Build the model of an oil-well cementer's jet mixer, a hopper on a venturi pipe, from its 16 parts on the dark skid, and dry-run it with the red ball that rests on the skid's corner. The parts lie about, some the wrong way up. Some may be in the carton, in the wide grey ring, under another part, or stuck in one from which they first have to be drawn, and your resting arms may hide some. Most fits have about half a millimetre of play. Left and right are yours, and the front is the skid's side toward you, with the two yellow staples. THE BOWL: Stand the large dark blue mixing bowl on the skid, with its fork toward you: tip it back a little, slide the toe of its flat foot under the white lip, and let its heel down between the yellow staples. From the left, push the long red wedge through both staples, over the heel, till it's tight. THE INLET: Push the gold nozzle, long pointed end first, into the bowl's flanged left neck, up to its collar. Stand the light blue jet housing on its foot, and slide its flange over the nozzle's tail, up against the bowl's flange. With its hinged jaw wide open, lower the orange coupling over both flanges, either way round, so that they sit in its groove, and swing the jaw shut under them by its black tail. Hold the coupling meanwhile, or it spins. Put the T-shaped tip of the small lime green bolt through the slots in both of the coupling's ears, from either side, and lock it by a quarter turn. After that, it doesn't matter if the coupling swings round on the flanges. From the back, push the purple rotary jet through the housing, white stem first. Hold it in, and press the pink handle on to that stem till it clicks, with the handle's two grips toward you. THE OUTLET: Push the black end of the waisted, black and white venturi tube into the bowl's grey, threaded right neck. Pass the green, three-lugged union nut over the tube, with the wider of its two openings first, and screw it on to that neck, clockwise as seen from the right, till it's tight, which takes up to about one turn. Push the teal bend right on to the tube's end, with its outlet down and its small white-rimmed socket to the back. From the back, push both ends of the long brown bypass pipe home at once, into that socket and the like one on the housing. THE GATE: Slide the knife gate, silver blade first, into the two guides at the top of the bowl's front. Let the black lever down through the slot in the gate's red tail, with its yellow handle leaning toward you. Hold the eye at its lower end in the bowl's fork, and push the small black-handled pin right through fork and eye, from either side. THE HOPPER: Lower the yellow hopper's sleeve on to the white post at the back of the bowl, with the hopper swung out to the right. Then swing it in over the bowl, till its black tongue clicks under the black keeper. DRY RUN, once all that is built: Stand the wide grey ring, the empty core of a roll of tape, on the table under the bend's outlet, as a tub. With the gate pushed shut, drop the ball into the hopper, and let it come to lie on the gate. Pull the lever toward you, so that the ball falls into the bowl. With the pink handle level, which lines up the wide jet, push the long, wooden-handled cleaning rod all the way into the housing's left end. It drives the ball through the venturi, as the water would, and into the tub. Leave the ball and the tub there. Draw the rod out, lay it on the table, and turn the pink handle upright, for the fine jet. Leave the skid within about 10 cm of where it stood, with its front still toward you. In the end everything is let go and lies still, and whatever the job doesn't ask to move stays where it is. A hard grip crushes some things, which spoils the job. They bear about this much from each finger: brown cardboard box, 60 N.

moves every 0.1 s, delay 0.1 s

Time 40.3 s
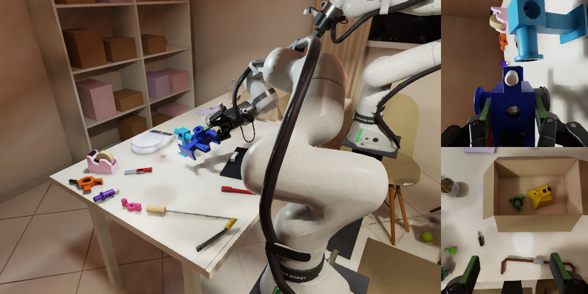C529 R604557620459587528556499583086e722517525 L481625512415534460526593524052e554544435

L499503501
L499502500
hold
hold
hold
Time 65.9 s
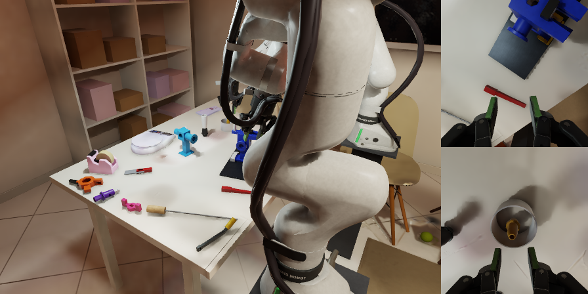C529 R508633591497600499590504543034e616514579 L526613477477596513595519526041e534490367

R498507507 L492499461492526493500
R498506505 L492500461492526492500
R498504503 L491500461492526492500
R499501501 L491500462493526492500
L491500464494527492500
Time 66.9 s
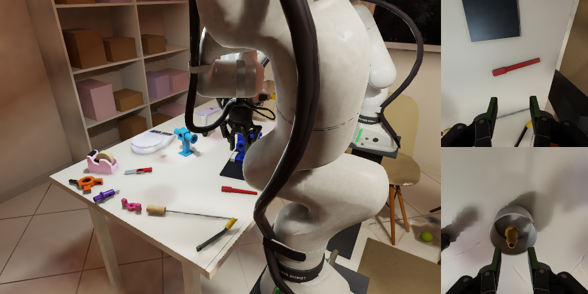C529 R507635593499600500590500544034e613516579 L513612456502600506590501456041e518493347

R502499500 L491510483499527490500
R502499500 L492513488499527490500
R502499500 L493518495500526490500
R502499500 L493521500501526491500
R502499500 L493523506503526492500
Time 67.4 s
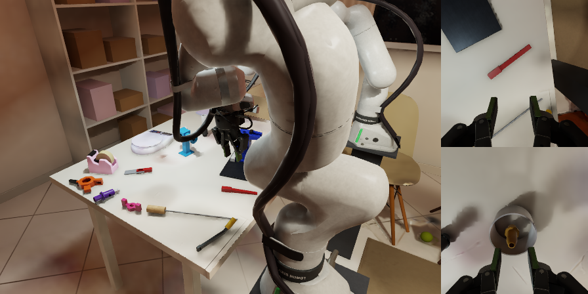C529 R507635593499600500590500544034e613516579 L509617451517598505570491429041e511496345

R502499500 L491525510504526493500
R502499500 L489527512504525493500
R502499500 L488528513503525494500
R502499500 L487528513503525494500
R502499500 L486527514504526494500
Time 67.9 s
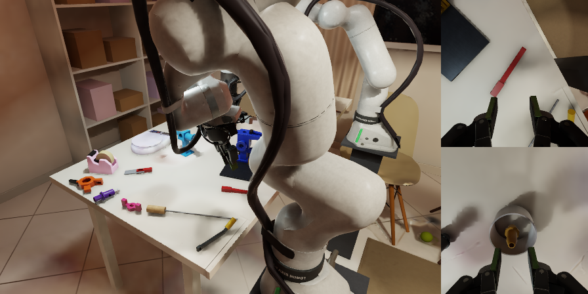C529 R507635593499600500590500544034e613516579 L507627454532595504542490410041e501499353

L487526514504526494500
L489525514504526492500
L491523512504525492500
L491521509503522492500
L492518508502519493500
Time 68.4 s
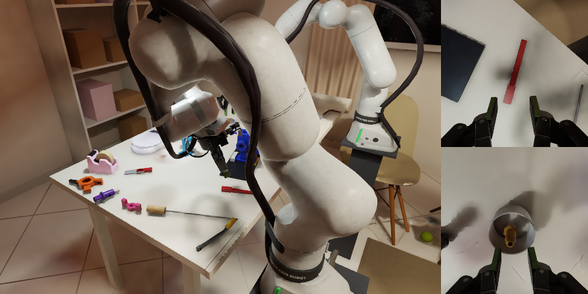C529 R508635593500600501590500544034e614516579 L503636458540592500512495401041e490506362

L493513506501513495500
L493511505500512497500
L492509504500511498500
L491509504499511499500
L491509504499511499500
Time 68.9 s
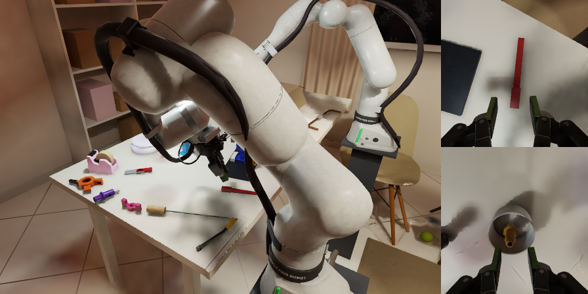C529 R508635593500600501590500544034e614516579 L503641460547588497496499400041e481515364

L490510504499510499500
L490510503500510499500
L491508502499508500500
L491505501499506501500
L492503500498504502500
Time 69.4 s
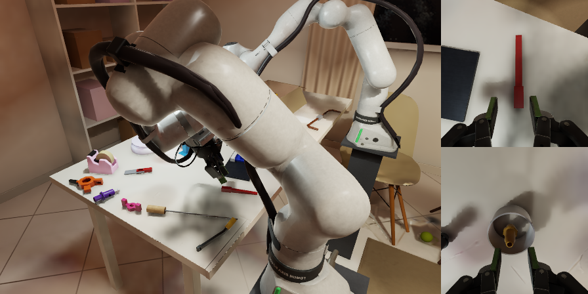C529 R508635593500600501590500544034e614516579 L502644461551586495487502401041e477520366

L492502499497503503500
L491502499497503504500
L491501499497503504500
L493501500498501503500
L495501500
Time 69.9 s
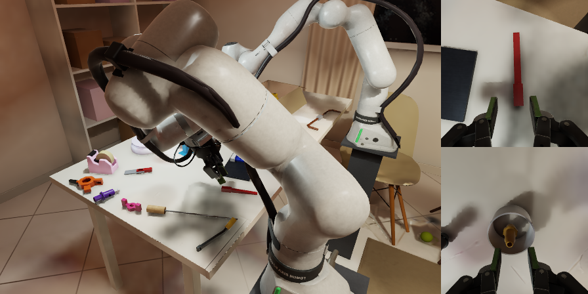C529 R508635593500600501590500544034e614516579 L501644461550586493484501401041e476521366

L498501500
hold
hold
hold
hold
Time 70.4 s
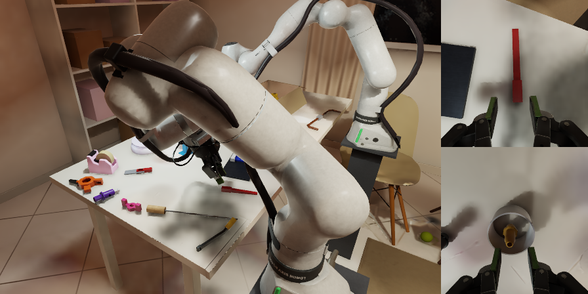C529 R508635593500600501590500544034e614516579 L500645461549587492484500401041e476522367

hold
hold
L505507496
L510515492500501499500
L515523492
L519528493
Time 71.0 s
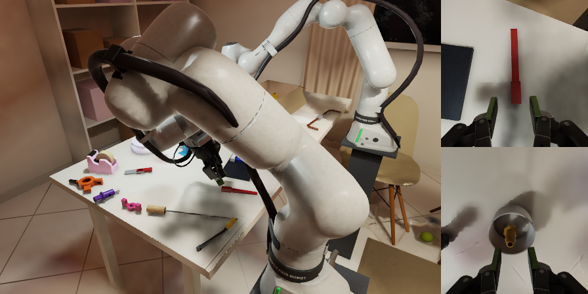C529 R508635593499600500590500544034e614516579 L500646460549587491484499401041e475522367

L518525497
L516521499
L510513500
L505507501
L502503501
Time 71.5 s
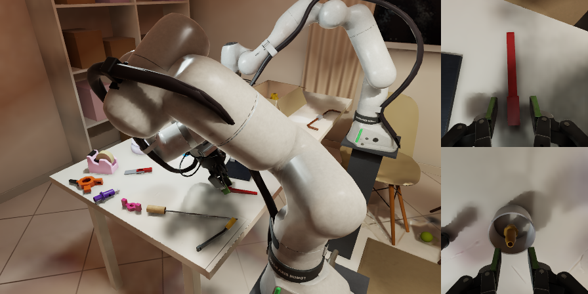C529 R508635593499600500590500544034e614516579 L506654458550586489483498402041e473527369

hold
L501501500502499501460
L501501500502499501460
L501501499501499501461
L501500498500499501471
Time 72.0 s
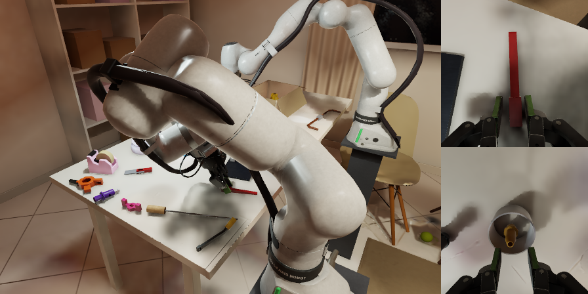C529 R508635593499600500590500544034e614516579 L506655459550586491483499401023e472527369

L500500498500499501481
L499500498500500501483
L499500498500500501483
L499500498500500501483
L499500498
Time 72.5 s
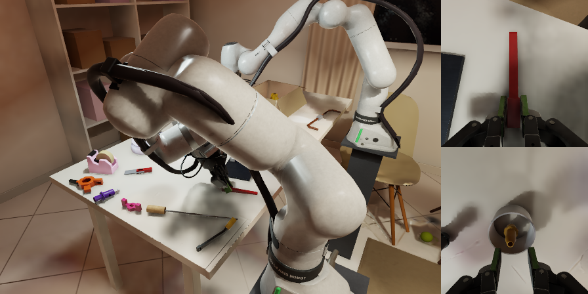C529 R508635593499600500590500544034e614516579 L506655459550586491484499401017e473527369

L499500498
L499500498
L499500498
L499496498
L499492499
L499481499
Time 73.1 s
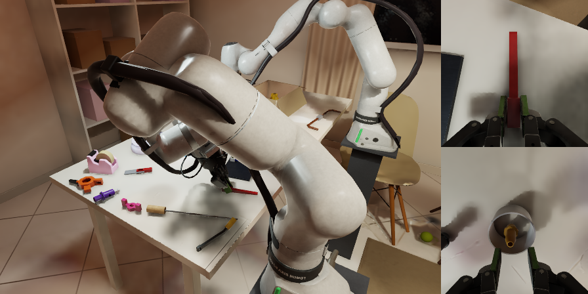C529 R508635593499600500590500544034e614516579 L506655459549587491484499401017e473526369

L500470500
L501471501
L502477499
L503485499
L505490500498500497490
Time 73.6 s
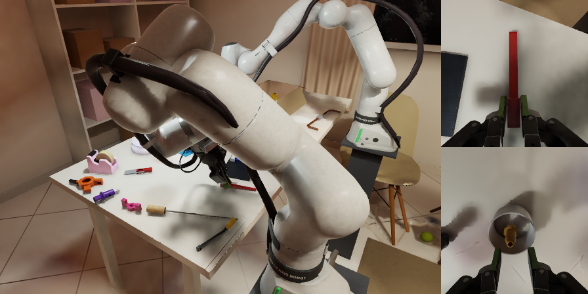C529 R508635593499600500590500544034e614516579 L505650459547588492484500401017e475523366

L506491501498500497490
L505491501499500496490
L504491503499500497490
L502493503
L500496503
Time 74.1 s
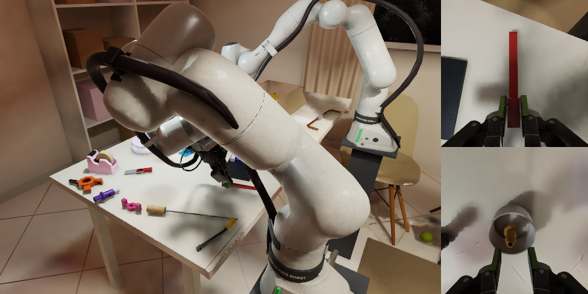C529 R508635593499600500590500544034e614516579 L506648458548587491484499401017e475522366

L498498503
L498499502
hold
hold
hold
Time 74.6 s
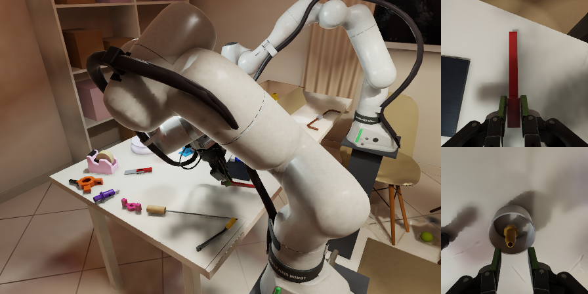C529 R508635593499600500590500544034e614516579 L506647458549587491484498401017e475522366

hold
hold
hold
hold
hold
hold
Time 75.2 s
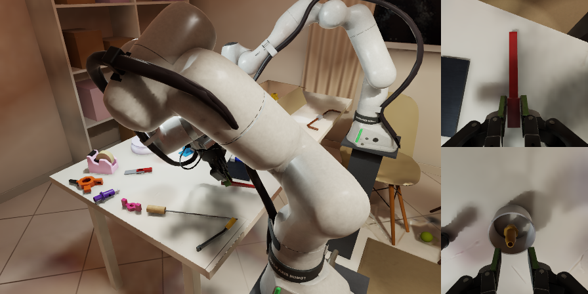C529 R508635593499600500590500544034e614516579 L506647458549587491484499401017e475522366

hold
hold
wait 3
L488480502
L477460504
L486449510500494501490
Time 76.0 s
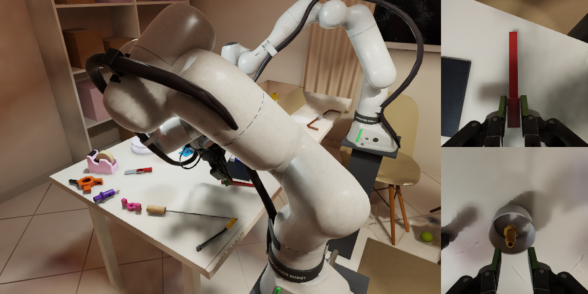C529 R508635593499600500590500544034e614516579 L505645459550586491483499401017e475522365

L498449514500488504490
L519468512499484505490
L535487508497482507490
L545502506496480508490
L534508500497484507490
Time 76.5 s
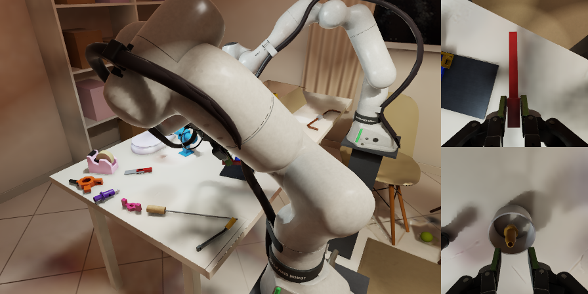C529 R508635593499600500590500544034e614516579 L509629467551586499496501400017e478518361

L533510500497484507490
L533510503497483507490
L539510507497480508490
L531509504497485507490
L532509504497484508490
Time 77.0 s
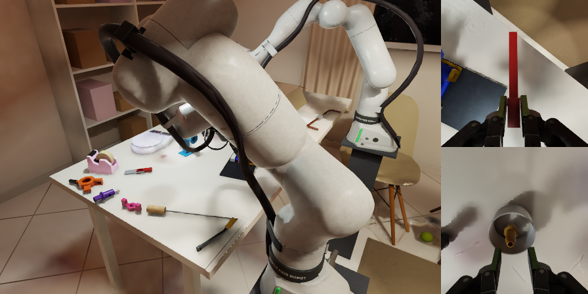C529 R508635593499600500590500544034e614516579 L523631470548588506514499401017e483513364

L533509506498483508490
L538510508498480508490
L529509504498484508490
L530511504498484508490
L530513506499482507490
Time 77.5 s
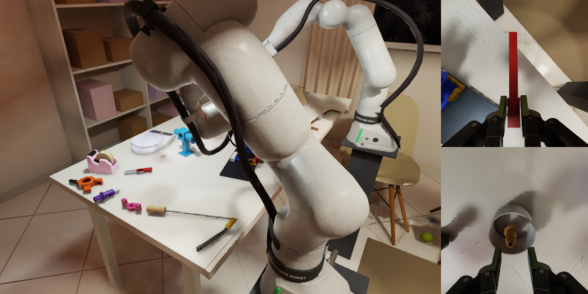C529 R508635593499600500590500544034e614516579 L538632474543589512531498405017e489508372

L535515508499480507490
L525514504499484506490
L524515506500484506490
L524516508501482506490
L530519511501480506490
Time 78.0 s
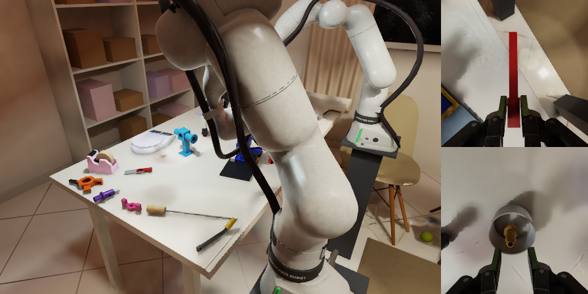C529 R508635593499600500590500544034e614516579 L551635478538591518547497412017e499504382

L522515507501484505490
L505523504503481505490
L495516503503485503490
L484527504504479502490e450541513
L474527501505477498490e449538507
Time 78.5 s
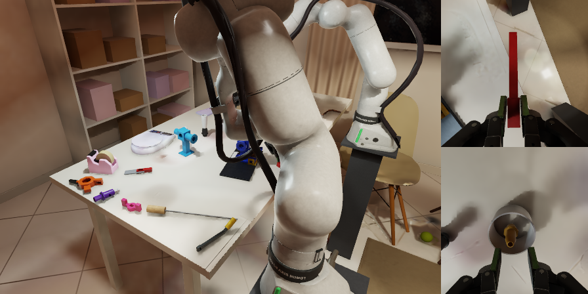C529 R508635593499600500590500544034e614516579 L557640480529593523560501420017e504505390

L467525497506475494490e452534502
L459523493506474492490e457529495
L454518489506474491490e459525485
L453511486506476490490
L458505486506478490490
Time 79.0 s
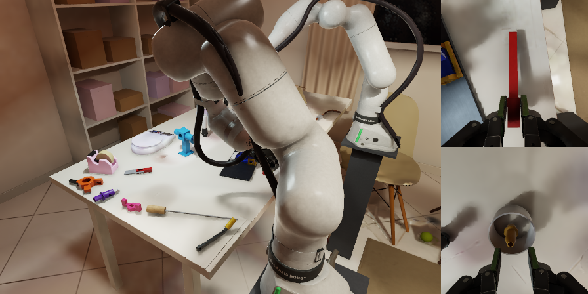C529 R508635593499600500590501544034e614516579 L542648478520592534578506438017e492512389

L477500490505486491490e463522469
L483499491504488492490e464523466
L488498492504489492490
L489499491504490492490
L492499490504491493490
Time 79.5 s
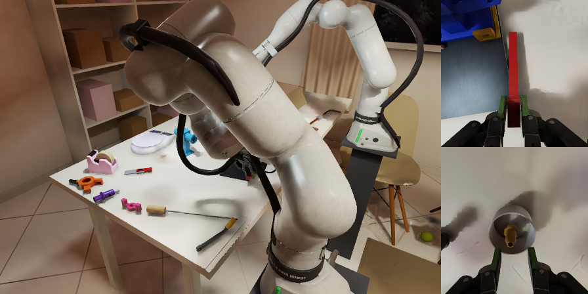C529 R508635593499600500590501544034e614516579 L526650476516590541589505455017e481518379

L495498491504493494490
L499497492503494495490
L503496494503496495490
L506496497503497496490e491509487
L507496500503497496490e491510490
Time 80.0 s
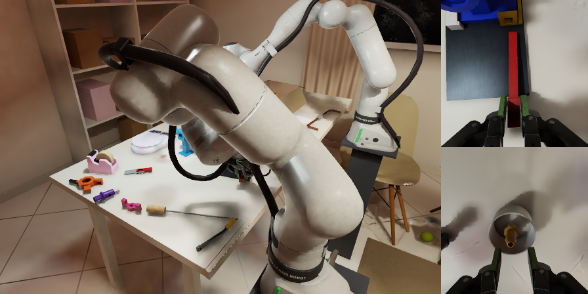C529 R508635593499600500590501544034e614516579 L519651474514588545593503464017e476522372

L507496503503497496490
L507496505503497496490
L507496505503497496490
L508495503503498496490
L510495501503499496490
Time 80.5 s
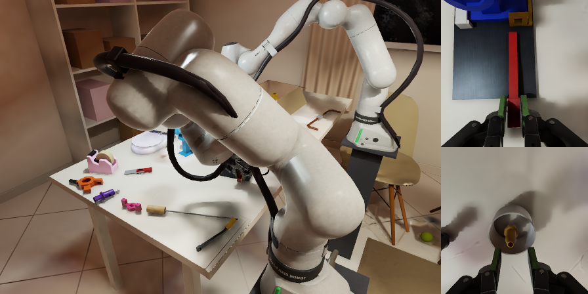C529 R508635593499600500590501544034e614516579 L518652475513588545595503468017e474525371

L511495499503500496490
L511495498503500497490
L511495498502500497490
L511495497502500497490
L510496497502500497490e497503495
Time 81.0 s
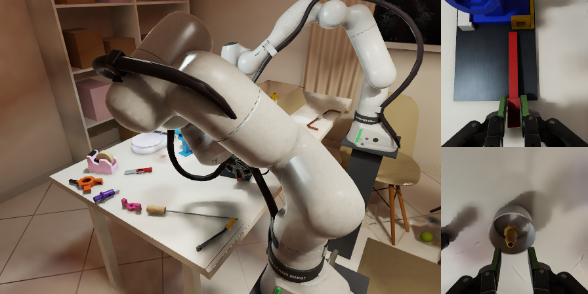C529 R508635593499600500590501544034e614516579 L518651476513588546595502469017e474525371

L509497496
L506498496
L504499496
L502499498
hold
